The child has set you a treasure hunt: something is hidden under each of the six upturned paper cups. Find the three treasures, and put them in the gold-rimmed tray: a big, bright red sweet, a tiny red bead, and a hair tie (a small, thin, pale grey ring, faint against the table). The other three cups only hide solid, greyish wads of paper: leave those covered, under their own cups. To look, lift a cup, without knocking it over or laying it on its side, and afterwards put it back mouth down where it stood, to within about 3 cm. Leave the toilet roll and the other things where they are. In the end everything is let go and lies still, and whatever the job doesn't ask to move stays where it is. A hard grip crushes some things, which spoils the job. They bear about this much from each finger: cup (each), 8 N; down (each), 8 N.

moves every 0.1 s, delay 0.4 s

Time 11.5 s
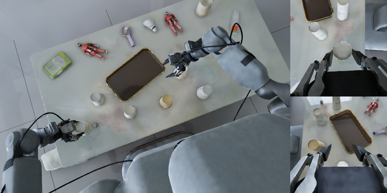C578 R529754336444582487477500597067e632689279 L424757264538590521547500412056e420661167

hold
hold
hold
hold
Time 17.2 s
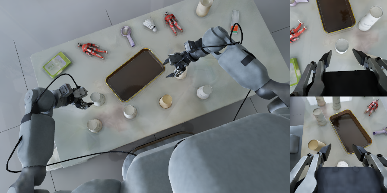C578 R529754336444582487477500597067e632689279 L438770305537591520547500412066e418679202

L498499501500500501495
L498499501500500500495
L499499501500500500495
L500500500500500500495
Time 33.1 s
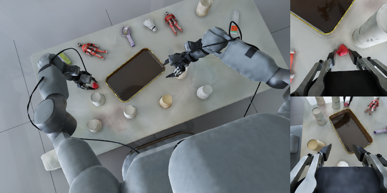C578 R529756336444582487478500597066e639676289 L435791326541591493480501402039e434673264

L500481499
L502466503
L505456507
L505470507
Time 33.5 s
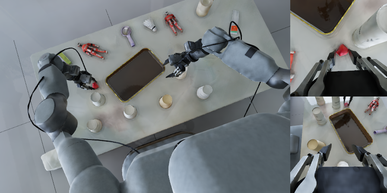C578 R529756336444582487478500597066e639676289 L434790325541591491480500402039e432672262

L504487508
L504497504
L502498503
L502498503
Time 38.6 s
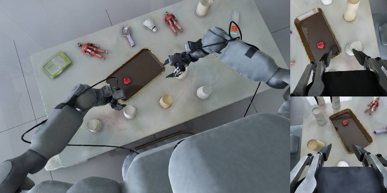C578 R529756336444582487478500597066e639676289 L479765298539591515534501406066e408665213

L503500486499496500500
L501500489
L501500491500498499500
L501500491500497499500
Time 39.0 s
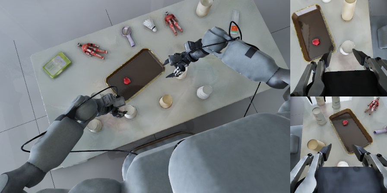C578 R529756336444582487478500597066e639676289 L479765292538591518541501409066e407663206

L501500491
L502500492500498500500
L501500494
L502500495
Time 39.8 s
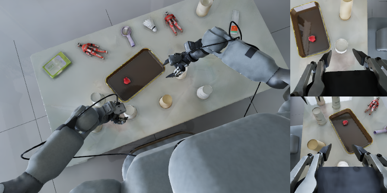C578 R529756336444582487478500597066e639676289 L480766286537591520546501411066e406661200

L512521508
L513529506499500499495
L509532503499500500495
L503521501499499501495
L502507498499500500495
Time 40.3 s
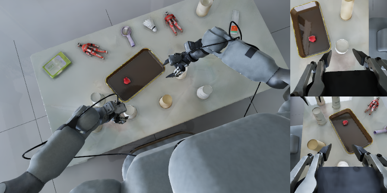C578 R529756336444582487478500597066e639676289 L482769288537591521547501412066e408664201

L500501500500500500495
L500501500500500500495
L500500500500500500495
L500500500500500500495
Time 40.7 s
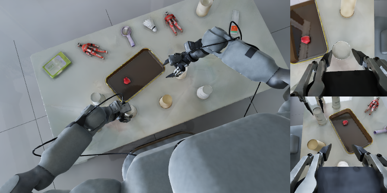C578 R529756336444582487478500597066e639676289 L484777289537591520547500412060e411670204

hold
hold
hold
L498488499500500500508
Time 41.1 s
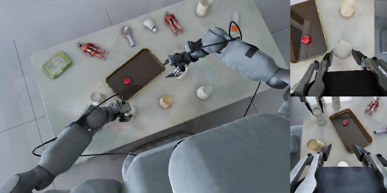C578 R529756336444582487478500597066e639676289 L484777289537591520548500412056e411669204

L496475498
L484464493
L474460488
L464463483
L463465481
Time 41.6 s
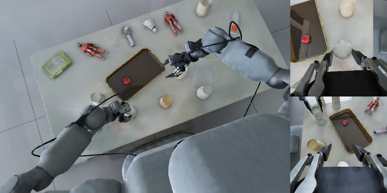C578 R529756336444582487478500597066e639676289 L483773288537591519548500412056e409665202

L461467478
L462468478
L478481487
L494495496
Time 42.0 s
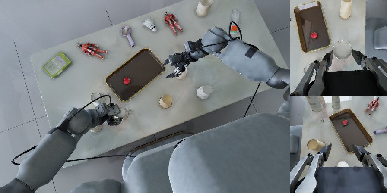C578 R529756336444582487478500597066e639676289 L470758281537591520548500412056e403649194

L504499499
L502500499
L502500499
L502500499
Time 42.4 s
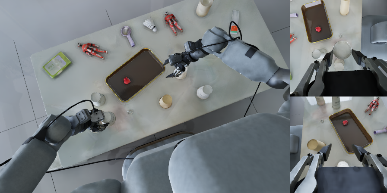C578 R529756336444582487478500597066e639676289 L460750276536591520548501412056e401635188

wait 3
R493504492500500500483
R485509484500500500483
R479513475500499500488
R478514473
R479513474
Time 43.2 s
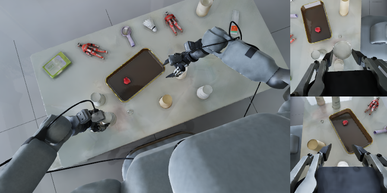C578 R528756335444582488478500598062e639677288 L460750276537591520548500412056e401635188

R480513475
R479514474
R478514474
R478514473
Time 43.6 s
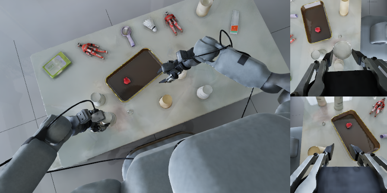C578 R519761326444582487478500597050e636681286 L460750276537591520548500412056e401635188

R479514474
R479514474
R479515474
R479516474
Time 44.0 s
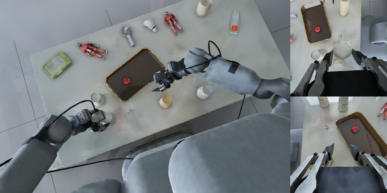C578 R510767316444582488478500598050e631687284 L460750276537591520548500412056e401635188

R480516475
R481517476
R482519477e483516485
R484518478e484515485
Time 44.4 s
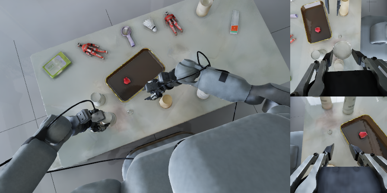C578 R500772306444582487477500597050e625692281 L460750276537591520548500412056e401635188

R490512485
R493511490
R493512491
R492511489
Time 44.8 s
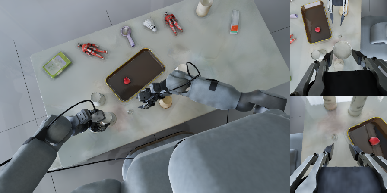C578 R492779296444582487477500597050e619697277 L460750276537591520548500412056e401635188

R494509492
R496507494
R497507494
R497506495
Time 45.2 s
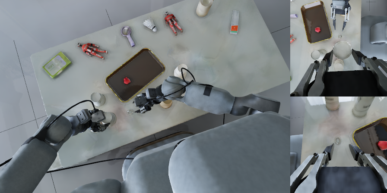C578 R489782293444582487477500597050e616700274 L460750276537591520548500412056e401635188

R497506495
R497506495
R498505495
R499503497
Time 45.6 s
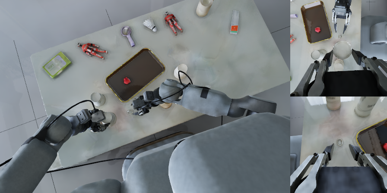C578 R487784290444582487477500597050e614701273 L460750276537591520548500412056e401635188

R501502500e498502495
R501502501e499502495
hold
hold
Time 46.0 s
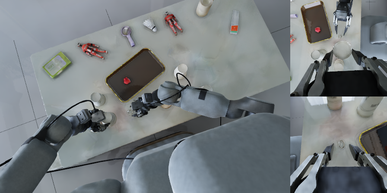C578 R485786289444582487477500597050e612702272 L460750276537591520548500412056e401635188

hold
hold
R499503500500500500495
R497505500500500500495
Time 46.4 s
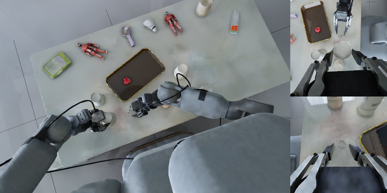C578 R486786289444582487477500597050e612703271 L460750276537591520548500412056e401635188

R497504500500500500495
R497505501500500500495
R497506501500500500495
R498505501500500500495
R499503501501500500495
R500503501501500500495
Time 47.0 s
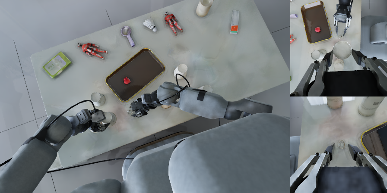C578 R485788289444582487477501597044e611703271 L460750276537591520548500412056e401635188

R499503500
R500504500
R500504500
R500504500e496503494
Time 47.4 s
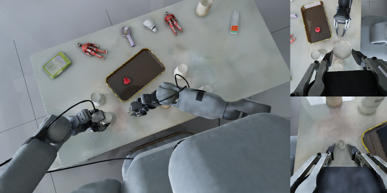C578 R484790289444582487478500597038e610703271 L460750276537591520548500412056e401635188

R501505500e496503493
R502506499
R503507499
R500500500500500500500
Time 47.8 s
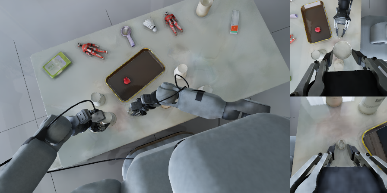C578 R483790289444582487477499597036e609704270 L460750276537591520548500412056e401635188

R500500500
hold
hold
R501501500500500500495
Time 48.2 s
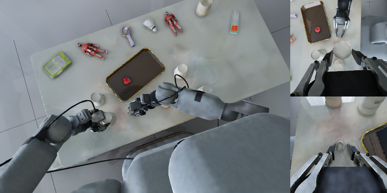C578 R483790289443581487477499597036e608704269 L460750276537591520548500412056e401635188

R501501500500500500495
R501501499500500500495
R501501500500500500495
R501501500500500500495
R501501500500500500495
R501501501500500500495
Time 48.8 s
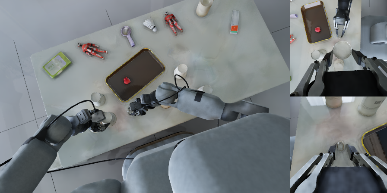C578 R483790289443581487477499597032e608704269 L460750276537591520548500412056e401635188

R500501501500500500495
R500501501500500499495
R501501501500500499495
R501500501500500500495
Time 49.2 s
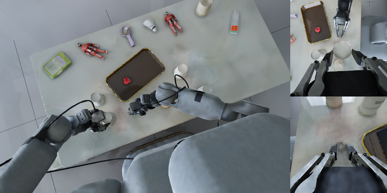C578 R482790289443581487477499597026e608704269 L460750276537591520548500412056e401635188

R501500500500500500495
R500500500500500500508
R500490500
R501480500
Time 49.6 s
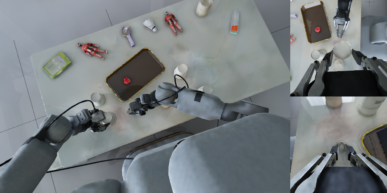C578 R482790289443581487477500597023e608704269 L460750276537591520548500412056e401635188

R499466500
R496456500
R494468501
R495485501
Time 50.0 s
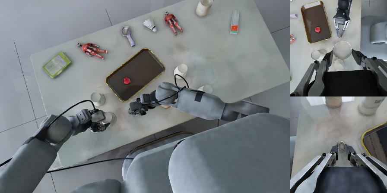C578 R484788289444582487477500597023e609704269 L460750276537591520548500412056e401635188

R499496499
R499498498e499502496
R498497498
R497497498
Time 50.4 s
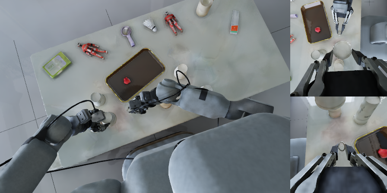C578 R483778290443581487477499597023e612703271 L460750276537591520548500412056e401635188

R497497498
R498498499
hold
hold
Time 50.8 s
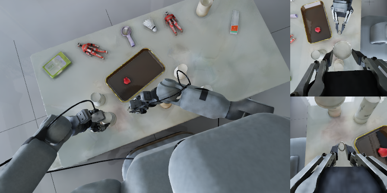C578 R483778290444582487477499597023e612703270 L460750276537591520548500412056e401635188

hold
hold
hold
hold
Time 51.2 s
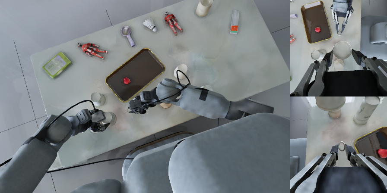C578 R483777289443581487477500597023e612703271 L460750276537591520548500412056e401635188

R503500515
R506500529
R505500527
R507501528 L506504503
R507501531 L511508506
R509501541 L513510507
R510501542e495497512 L515514510
R510501540e494497512 L519517513
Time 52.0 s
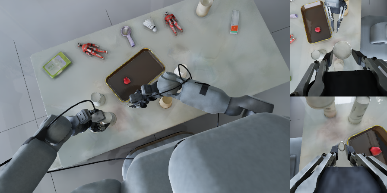C578 R484776297443581486476500597023e611702274 L461750276537591520548500412056e401637189

R508501540 L522518514
R506501540 L522518514
R507503540 L522519514
R507503539 L522519514
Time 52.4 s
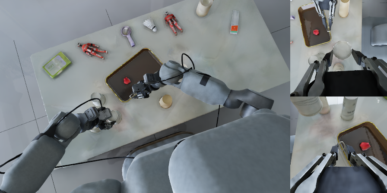C578 R488777312443581486476500597023e609700280 L469755280537591520547500412056e403646193

R507511536 L518523512
R506518534 L515527510
R507521528 L511527507
R506523519 L505526504
